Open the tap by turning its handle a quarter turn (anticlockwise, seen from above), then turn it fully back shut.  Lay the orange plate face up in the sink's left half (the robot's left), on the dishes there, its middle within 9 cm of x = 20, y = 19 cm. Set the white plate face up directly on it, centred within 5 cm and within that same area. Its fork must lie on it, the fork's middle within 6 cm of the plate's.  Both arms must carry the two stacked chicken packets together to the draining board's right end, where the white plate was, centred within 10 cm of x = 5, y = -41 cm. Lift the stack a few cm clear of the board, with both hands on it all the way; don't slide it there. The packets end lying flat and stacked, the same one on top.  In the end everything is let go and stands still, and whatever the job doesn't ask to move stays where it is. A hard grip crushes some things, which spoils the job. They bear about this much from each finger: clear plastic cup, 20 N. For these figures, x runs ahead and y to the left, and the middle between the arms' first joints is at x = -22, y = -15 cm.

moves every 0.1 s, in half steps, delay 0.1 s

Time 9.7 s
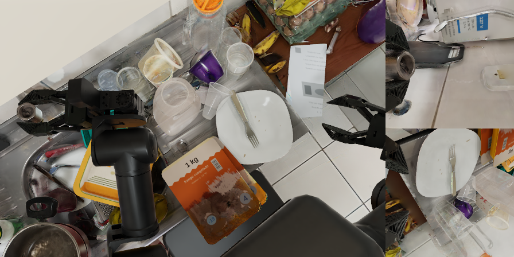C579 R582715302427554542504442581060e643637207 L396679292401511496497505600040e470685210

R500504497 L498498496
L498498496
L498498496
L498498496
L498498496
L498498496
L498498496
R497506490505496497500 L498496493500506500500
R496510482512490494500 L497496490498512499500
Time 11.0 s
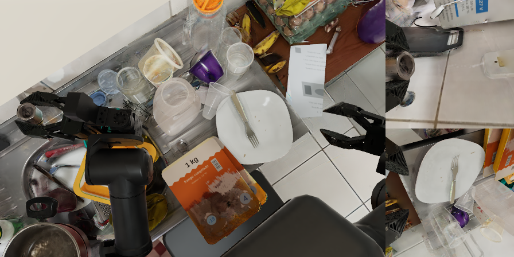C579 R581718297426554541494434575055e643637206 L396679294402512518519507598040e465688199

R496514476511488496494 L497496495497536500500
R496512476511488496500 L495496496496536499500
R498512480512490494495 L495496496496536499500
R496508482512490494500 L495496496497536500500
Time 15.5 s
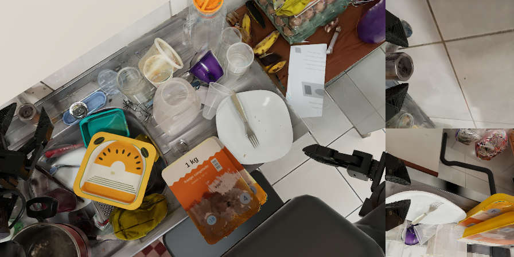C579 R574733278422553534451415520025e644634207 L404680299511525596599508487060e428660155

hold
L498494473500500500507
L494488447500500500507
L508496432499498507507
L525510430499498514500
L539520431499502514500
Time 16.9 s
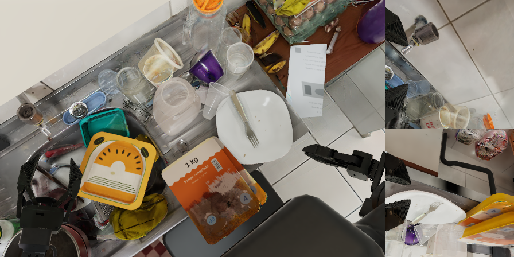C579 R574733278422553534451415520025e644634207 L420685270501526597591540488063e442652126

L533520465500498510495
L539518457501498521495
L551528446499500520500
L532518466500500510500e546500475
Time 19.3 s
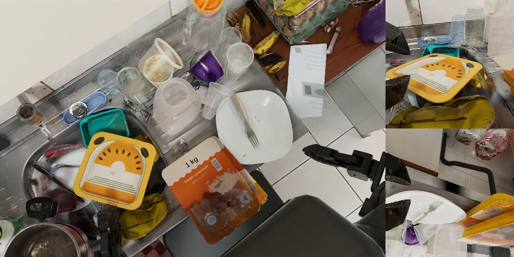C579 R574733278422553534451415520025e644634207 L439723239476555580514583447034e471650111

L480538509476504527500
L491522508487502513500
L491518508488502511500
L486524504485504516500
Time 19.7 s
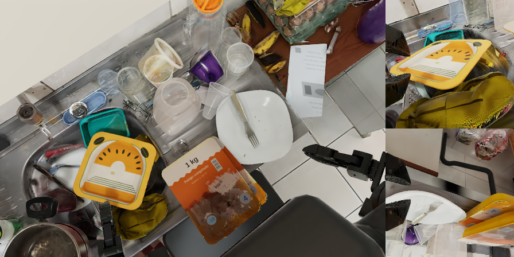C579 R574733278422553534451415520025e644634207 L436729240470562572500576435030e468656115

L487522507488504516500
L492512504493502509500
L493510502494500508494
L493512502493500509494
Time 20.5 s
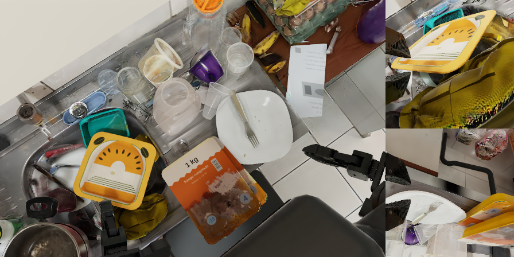C579 R574733278422553534451415520025e644634207 L432736241461567564487565425024e466662119

L496508502496502505500
hold
hold
hold
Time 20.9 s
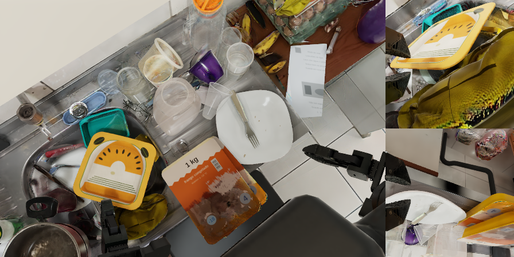C579 R574733278422553534451415520025e644634207 L432737241460567563485563424024e466664121

hold
L496510512
L492520519501498498500
L491520524
L496512515
L496508512501498498500
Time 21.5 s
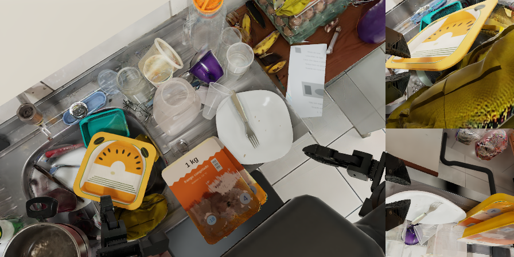C579 R574733278422553534451415520025e644634207 L430740244460567563485563424024e466667123

L497510510
L496510512
L496510512500500497500
L498512512
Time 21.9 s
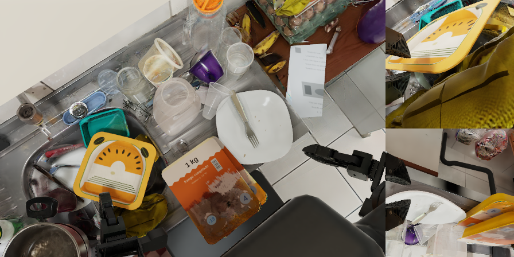C579 R574733278422553534451415520025e644634207 L429742246460567563486563424024e466669125

L496510512501498498500
L499508507
L499502504501500498489
L502500501500500500489
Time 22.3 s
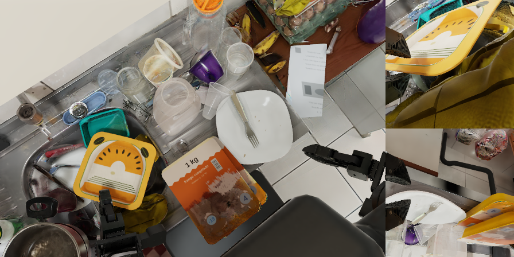C579 R574733278422553534451415520025e644634207 L429744248461567563488564424023e467671127

L500500500500500500491
hold
hold
hold
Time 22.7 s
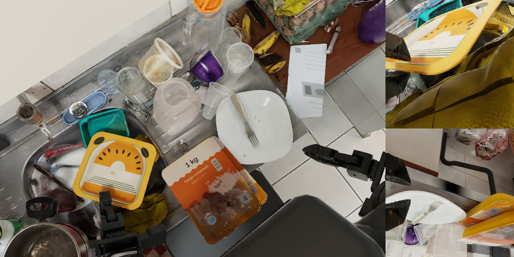C579 R574733278422553534451415520025e644634207 L429744248461567563488564424014e466671127

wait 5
L500492500
L499484502502500501500
L499472502503498502494
L498468499503496502494
L500468497505490504489
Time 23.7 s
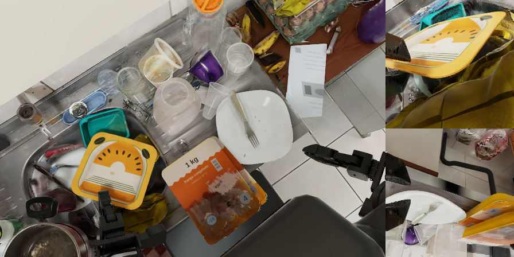C579 R574733278422553534451415520025e644634207 L429740248460566563488565425012e468671126

L498466499506486505489
L504470501508486503489
L504470501509488505490
L504482501506492502490
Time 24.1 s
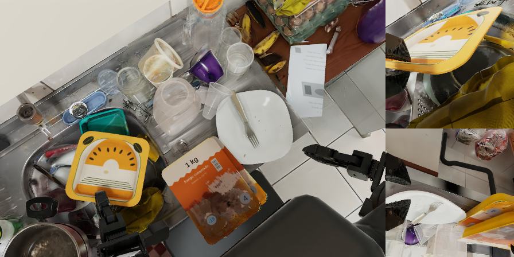C579 R574733278422553534451415520025e644634207 L428734248452562562493568427012e472672126

L504494501
hold
hold
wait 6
L491498495501492496490
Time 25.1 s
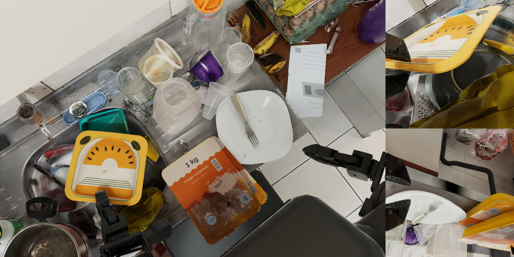C579 R574733278422553534451415520025e644634207 L428733248450561562494569428011e475673126

L481498492502484491490
L468496492504474488490
L462496490506468487490
L459502488506466487490
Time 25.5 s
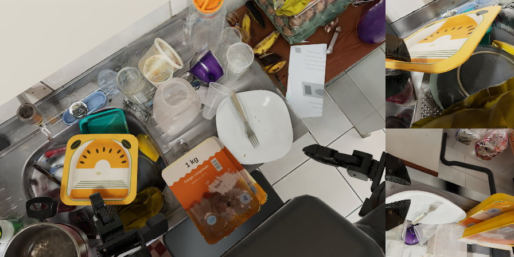C579 R574733278422553534451415520025e644634207 L424733246446564556509570429011e478675128

L457510486504466485490
L454522484504468485490
L451528484503468487490
L457534481502472488490
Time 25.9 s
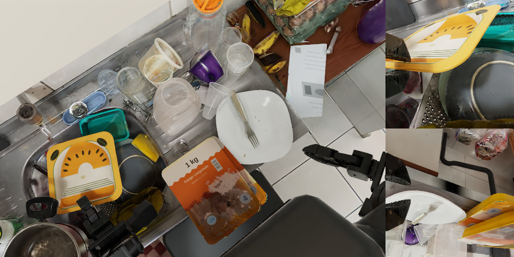C579 R574733278422553534451415520025e644634207 L416736243442568544532569435011e484681135

L466530488503480492491e493516525
L472526488502484494491e484510518
L479520494501490496491
L488520498
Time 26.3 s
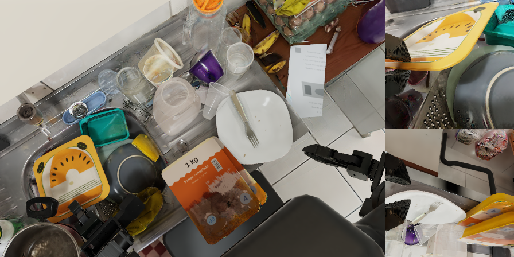C579 R574733278422553534451415520025e644634207 L410741240440571537545568442011e484684140

L494520498
L495518496498498499491
L496516499e485502503
L496516499e482500504
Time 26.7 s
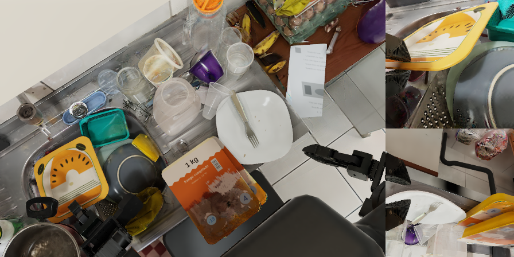C579 R574733278422553534451415520025e644634207 L409745239440572535547567443011e484685141

L497516500500498500491
L498514499
L499508502
hold
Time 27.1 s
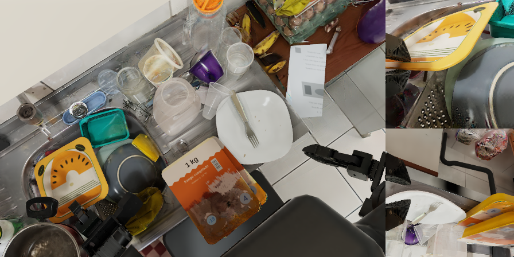C579 R574733278422553534451415520025e644634207 L409747239440572535548567443011e482685142

Le490498497
Le490498497
hold
hold
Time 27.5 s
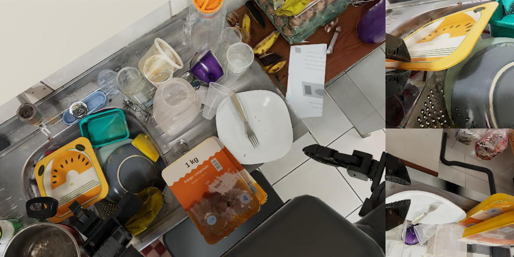C579 R574733278422553534451415520025e644634207 L409748239440572535548567443011e481685142

hold
L500500500500500500514
L500500500500500500506
hold
hold
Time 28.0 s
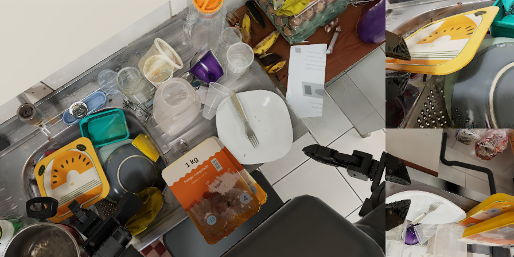C579 R574733278422553534451415520025e644634207 L408748239440572535547567443017e481685142

hold
hold
L500512500500500500505
L502522501500500500505
L504516498498500499507
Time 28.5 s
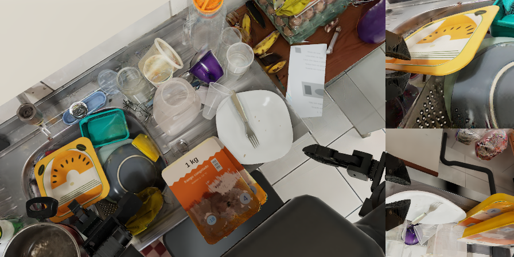C579 R574733278422553534451415520025e644634207 L408749239439572535547567443018e481685142

L507504498498500499505
L519480489
L533462481e505482468
L547444479501504506500e509474456
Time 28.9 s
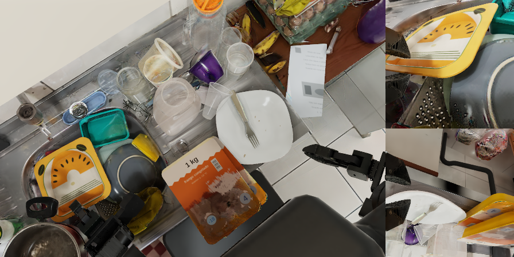C579 R574733278422553534451415520025e644634207 L410747238440572534548567443024e482685141

L555436482500508510500
L567424489501514518510
L569416496502520527510
L576424494503526525513
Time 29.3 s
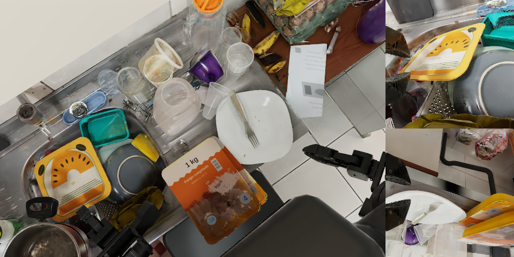C579 R574733278422553534451415520025e644634207 L420732236434564539535573441028e484679132

L576434488504528521509
L570458476506532512507
L564478471506536505500
L557494464507538501500
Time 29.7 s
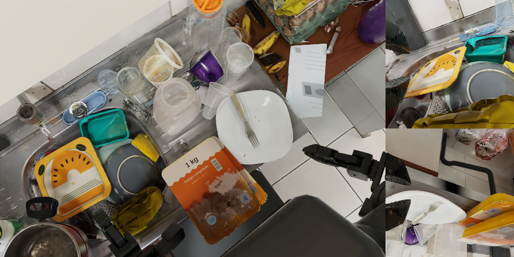C579 R574733278422553534451415520025e644634207 L434719235436551557511580441039e482666120

L551500461507536498500
L548504459505536497500
L548502462507538498500
L548504462507538498500
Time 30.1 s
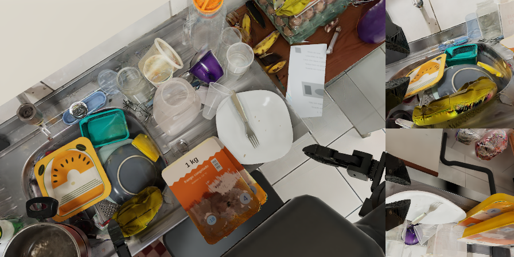C579 R574733278422553534451415520025e644634207 L444717229454546576497584446040e465646111

L550504460507538498500
L550506460505540497500
L551508461505540497500
L553508463507538495500
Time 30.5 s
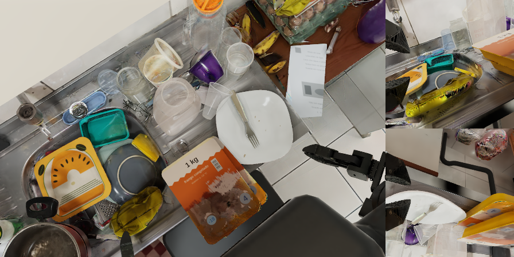C579 R574733278422553534451415520025e644634207 L453716223477540589485589456040e447630114

L552510460505538494500
L554508461503538492510
L555508462505538491510
L554506464505536491516
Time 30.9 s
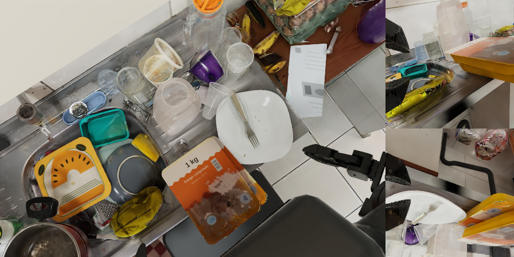C579 R574733278422553534451415520025e644634207 L464716217504535594479592467044e438622120

L550506466505536491511
L550504469506536489515
L551504471505536491510
L557512486503538490512
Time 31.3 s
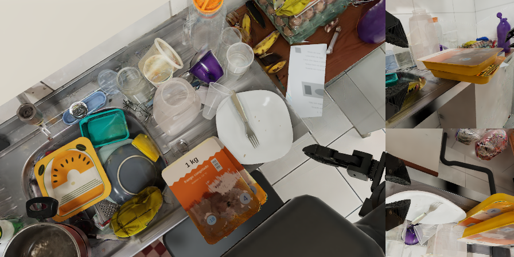C579 R574733278422553534451415520025e644634207 L476717210530529591479595477060e436621122

L561518500502538488507
L559522522503534490506
L555524536502530491500
L551524538499526492500
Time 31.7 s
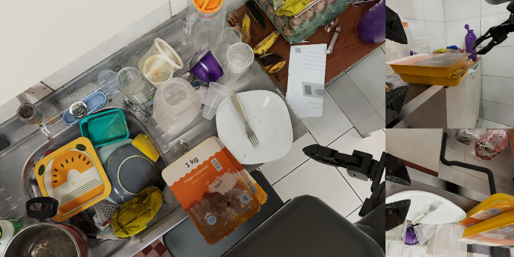C579 R574733278422553534451415520025e644634207 L488720212553524581482597483069e428626131

L528514520499514494500
L522514515498510496500
L523518516498510496500
L527514521500512497500
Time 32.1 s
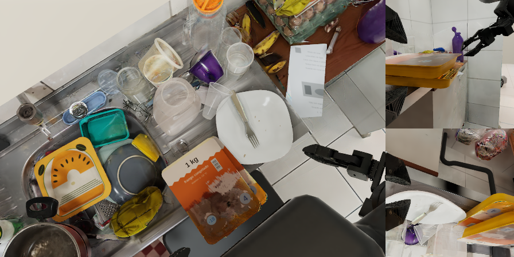C579 R574733278422553534451415520025e644634207 L494723217563522575484598484070e422633142

L520512516500510497500
L516510512498508499500
L513510510498506499500
L511508509498506499500
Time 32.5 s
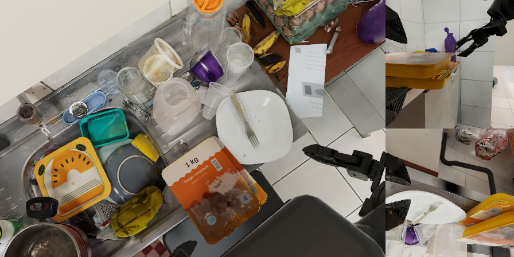C579 R574733278422553534451415520025e644634207 L498725220568521571485598485070e419637150

L511508509500506497500
L511508509
L511508509498504499500
L508506503
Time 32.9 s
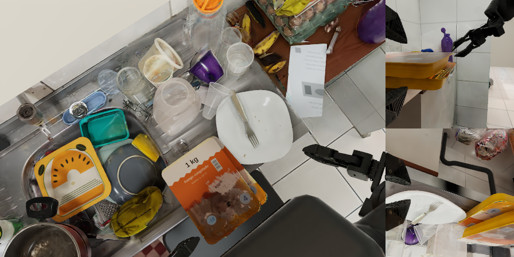C579 R574733278422553534451415520025e644634207 L500726222570520568486598485070e418639154

hold
hold
hold
hold
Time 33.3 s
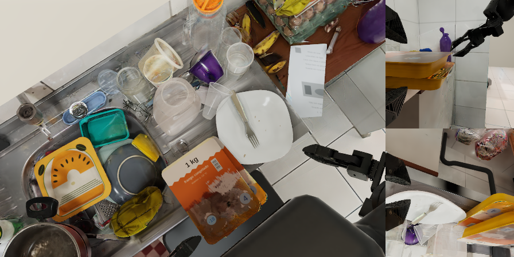C579 R574733278422553534451415520025e644634207 L501727223571520568486598485070e417639155

hold
hold
hold
hold
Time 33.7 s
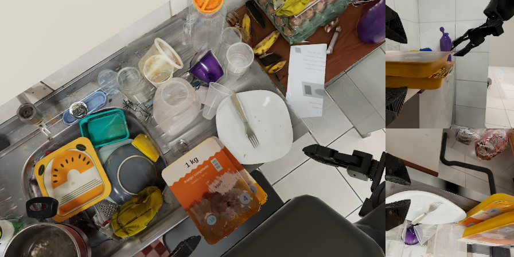C579 R574733278422553534451415520025e644634207 L501727223571520567486598485070e417639155

hold
hold
hold
hold
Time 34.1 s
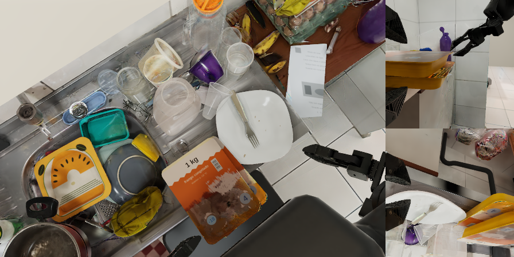C579 R574733278422553534451415520025e644634207 L501727223571520567486598485070e417639155

hold
hold
R492506504
R485510506
R483512509
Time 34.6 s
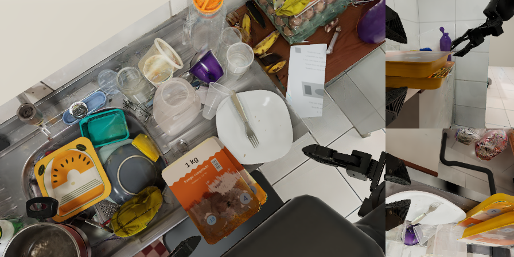C579 R574733279422553534451415520025e644634207 L501727223571520567486598485070e417639155

R484512508
R484512508
R487510507497500500500
R489508507
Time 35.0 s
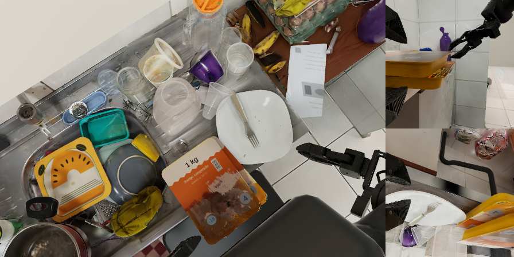C579 R570735280422553534451415521025e644638208 L501727223571521567486598485070e417639155

R488508506
R489508504
R491506505
R493506505
